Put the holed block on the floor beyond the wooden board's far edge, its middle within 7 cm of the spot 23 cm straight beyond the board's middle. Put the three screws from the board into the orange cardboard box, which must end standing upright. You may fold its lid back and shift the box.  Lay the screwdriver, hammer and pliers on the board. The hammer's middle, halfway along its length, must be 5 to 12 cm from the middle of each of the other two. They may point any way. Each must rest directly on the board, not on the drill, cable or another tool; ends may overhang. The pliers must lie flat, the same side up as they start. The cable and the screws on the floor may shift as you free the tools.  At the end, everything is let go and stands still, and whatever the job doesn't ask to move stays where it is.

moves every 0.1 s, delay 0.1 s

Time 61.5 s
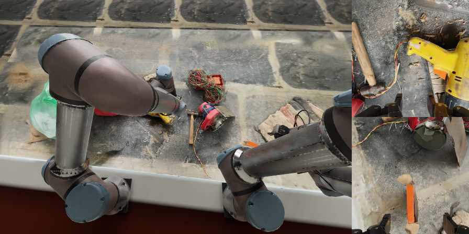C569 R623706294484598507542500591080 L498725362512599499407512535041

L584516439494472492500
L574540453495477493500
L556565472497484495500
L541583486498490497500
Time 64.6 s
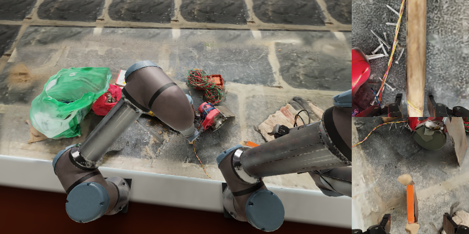C569 R623706294484598507542500591080 L528764347521598498403521509041

L499500500
L499500500500500500468
L499500500500500500471
L500500500500500500471
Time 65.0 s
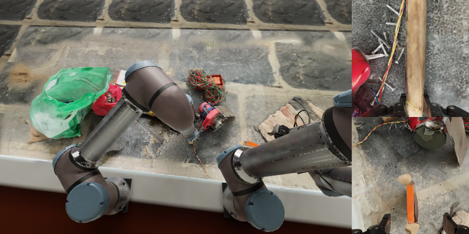C569 R623706294484598507542500591080 L528764347521598498403521509028

L500500500500500500471
L493492495
L487484491
L478473478
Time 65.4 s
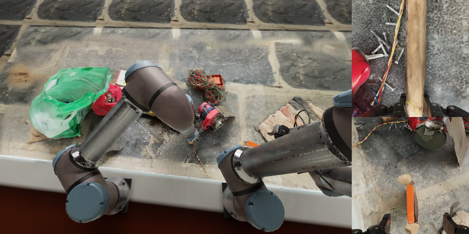C569 R623706294484598507542500591080 L527763347521598498403521508028

L473463469
L473443468
L475425470
L475411487500502500490
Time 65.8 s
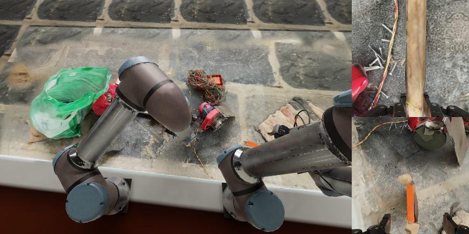C569 R623706294484598507542500591080 L521753340521598498403521508028

L473404502500504500490
L461422527500514500490
L449442549500523500490
L439465565500530500490
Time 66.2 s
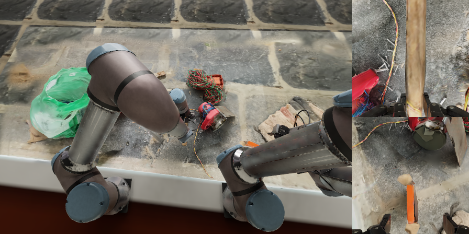C569 R623706294484598507542500591080 L513733342520598497403520515028

L433480577500534500490
L430490583500535499490
L428495586500536499490
L426499586500536499490
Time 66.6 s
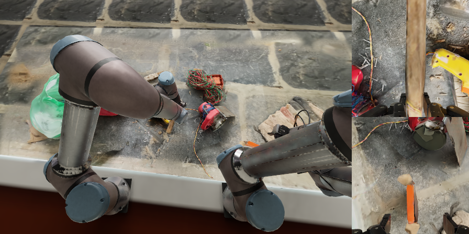C569 R623706294484598507542500591080 L495729363518598491413520545028

L425501586500536499490
L425501586500536499490
L425502587500536500490
L426510585500536500490
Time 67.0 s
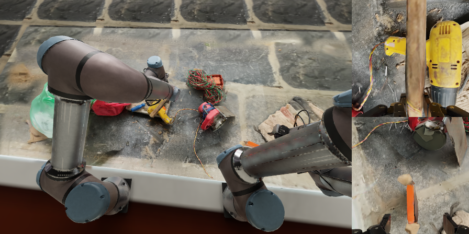C569 R623706294484598507542500591080 L480729381516598486428521566028

L428518583500536500490
L443539565500527500490
L457558548500519500490
L473561529500511500490
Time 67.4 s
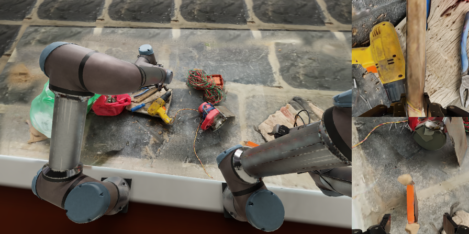C569 R623706294484598507542500591080 L464735400511598483447521582028

L484559517500506500490
L492549509
L496539505
L498526503
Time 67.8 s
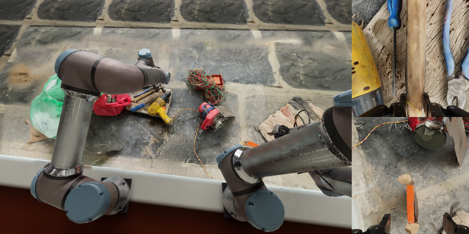C569 R623706294484598507542500591080 L461749403510598482452521585028

L499516502
L500508501500500500514
L500503501500500500511
L501501501500500500511
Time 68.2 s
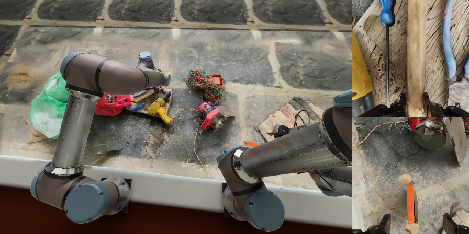C569 R623706294484598507542500591080 L460753404510598482452521585028

L501499501500500500511
L501498501500500500511
hold
hold
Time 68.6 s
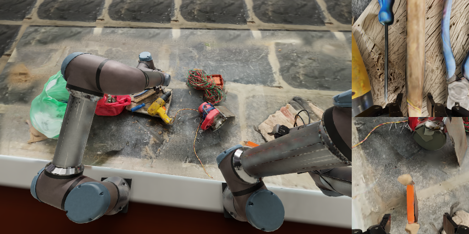C569 R623706294484598507542500591080 L461753404510598482452521585039

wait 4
L499486503502500501500
L497474505503500502500
L494452509506500503540
L493435512508500504540
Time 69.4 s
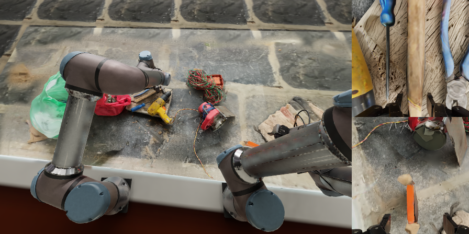C569 R623706294484598507542500591080 L460749405509598483452519585039

L492419513510500505540
L492409514511500506540
L492408512511500506531
L492410511510500506517
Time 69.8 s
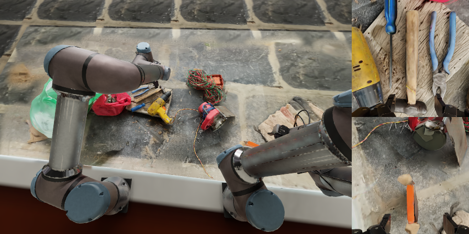C569 R623706294484598507542500591080 L459730408505599492451510587078

L493424509509500505500
L495438507507500504500
L496458505505500503500
L498475503503499502500
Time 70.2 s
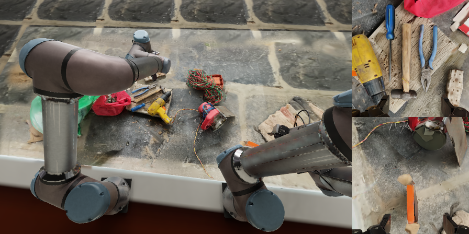C569 R623706294484598507542500591080 L457712410501600499451502587080

L498487501
L499494500
L499498500
hold
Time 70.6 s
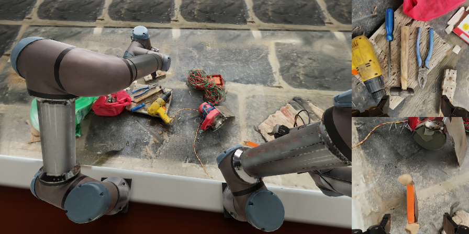C569 R623706294484598507542500591080 L457708411500600500450500587080

hold
hold
hold
hold
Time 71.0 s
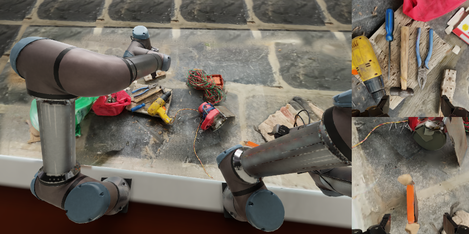C569 R623706294484598507542500591080 L457708411500600500450500587080

hold
hold
hold
hold
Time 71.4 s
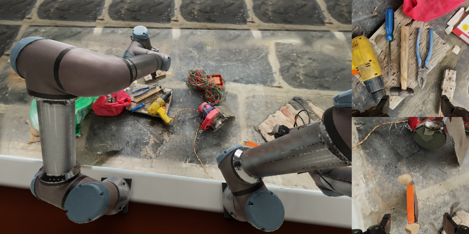C569 R623706294484598507542500591080 L457708411500600500450500587080

hold
hold
hold
hold
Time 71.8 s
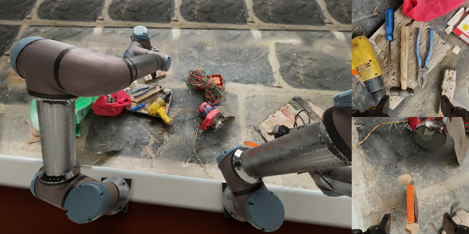C569 R623706294484598507542500591080 L457708411500600500450500587080

done
